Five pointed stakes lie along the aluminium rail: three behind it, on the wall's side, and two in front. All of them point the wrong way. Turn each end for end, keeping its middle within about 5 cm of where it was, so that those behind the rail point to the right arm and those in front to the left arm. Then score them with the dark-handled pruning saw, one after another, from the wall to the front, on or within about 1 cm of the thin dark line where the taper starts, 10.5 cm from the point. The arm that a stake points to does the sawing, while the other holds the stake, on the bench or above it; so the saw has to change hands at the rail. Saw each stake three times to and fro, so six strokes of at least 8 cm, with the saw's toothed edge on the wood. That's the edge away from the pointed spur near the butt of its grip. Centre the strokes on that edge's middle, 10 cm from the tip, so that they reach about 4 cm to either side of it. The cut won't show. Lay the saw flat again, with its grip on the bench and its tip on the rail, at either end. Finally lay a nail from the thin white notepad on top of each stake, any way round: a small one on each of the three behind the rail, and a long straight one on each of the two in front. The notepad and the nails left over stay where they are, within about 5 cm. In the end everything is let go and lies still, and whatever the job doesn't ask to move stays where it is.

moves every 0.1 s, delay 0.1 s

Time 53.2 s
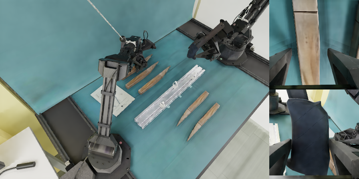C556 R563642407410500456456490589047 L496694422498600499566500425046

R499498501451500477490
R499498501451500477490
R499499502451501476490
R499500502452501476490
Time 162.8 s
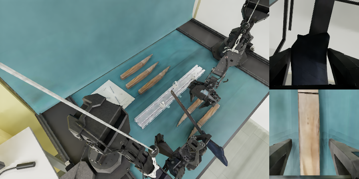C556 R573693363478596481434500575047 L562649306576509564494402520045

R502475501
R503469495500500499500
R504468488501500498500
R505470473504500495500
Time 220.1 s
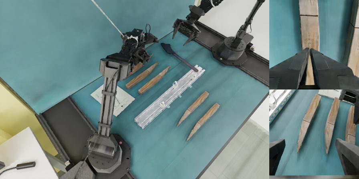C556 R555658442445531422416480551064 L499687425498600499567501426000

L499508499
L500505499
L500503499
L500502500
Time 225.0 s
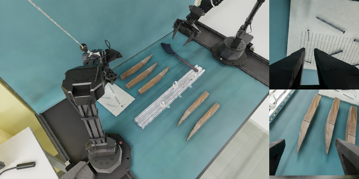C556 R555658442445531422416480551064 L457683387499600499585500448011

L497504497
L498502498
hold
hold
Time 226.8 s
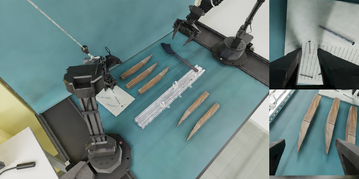C556 R555658442445531422416480551064 L456694386499600498585499448020

L500504500
L500504500
L500504499
L500504499
L500504499
L500503499
L500503499
L500504499
L500504499
L500503499
L500504499
L500504499
L500504499
L500504499500500500480
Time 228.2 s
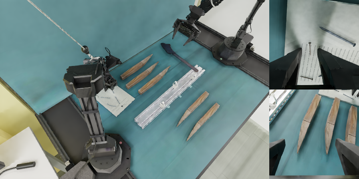C556 R555658442445531422416480551064 L455694386499600498585500448020

L500503499500500500480
L502504498499501500491
L503503498
L503504498
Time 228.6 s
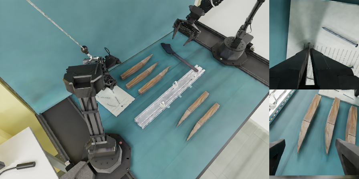C556 R555658442445531422416480551064 L455694387499600499585500448000

L502503498
L502493497
L502482498
L502472498
L502464503
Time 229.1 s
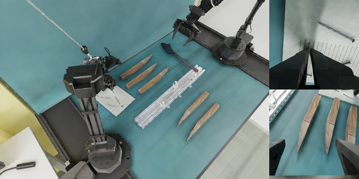C556 R555658442445531422416480551064 L455692385500600496585498448000

L501471507503501501500
L501482507503501501500
L501489507503501501500
L501491506
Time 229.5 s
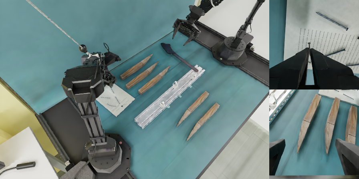C556 R555658442445531422416480551064 L455687384499600495585498448000

L501491506
L502493505
L501496503
L501498502
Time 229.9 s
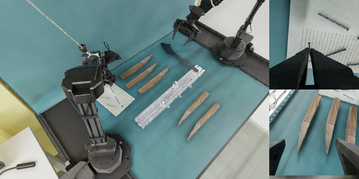C556 R555658442445531422416480551064 L455685386499600497585500447000

hold
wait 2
L506498503500501500500
L513496506499502499500
L525493510499505499500
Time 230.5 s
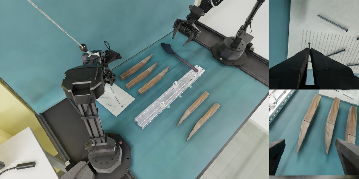C556 R555658442445531422416480551064 L456684387499600498584500446000

L533492514498506500500
L534494514498506500500
L534495514498506500500
L534494515498506500500
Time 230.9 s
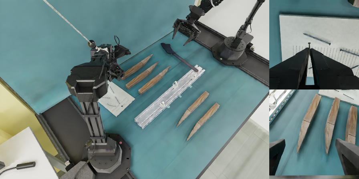C556 R555658442445531422416480551064 L467680392499600498580500440000

L535493515498506500500
L536493515498506500500
L536493515499506500500
L536493516499505500500
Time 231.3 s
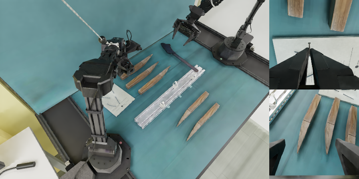C556 R555658442445531422416480551064 L479676397498600497575499434000

L537493516499505500500
L537492516499504500500
L536492516500504500500
L534494516500504499500
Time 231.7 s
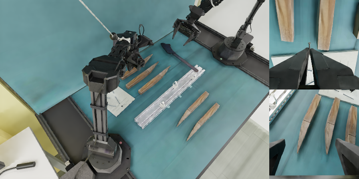C556 R555658442445531422416480551064 L492673403498600497571500429000

L531496514500503499500
L525498511500502500500
L520498510
L513499507
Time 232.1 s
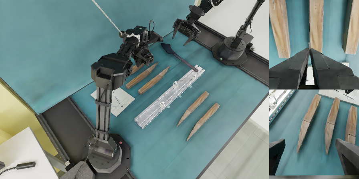C556 R555658442445531422416480551064 L502670408498600498568500426000

L508505505500500500500
L506509504
L506510504
L506509504501500500500
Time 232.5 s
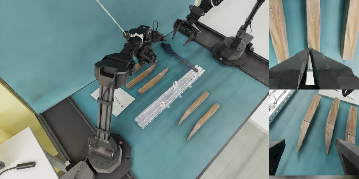C556 R555658442445531422416480551065 L506671409498600498567500426000

L505508503
L503508503
L501510501
L500510501
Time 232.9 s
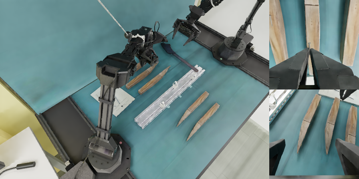C556 R555658442445531422416480551065 L507673410498600499567501426000

L500509499
L499508498
L499507497
L499506497
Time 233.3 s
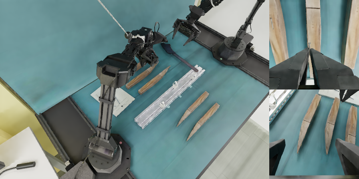C556 R555658442445531422416480551065 L508674411498600500567501426000

L499506497
L499506497
L500504498
L500503499
L500502499
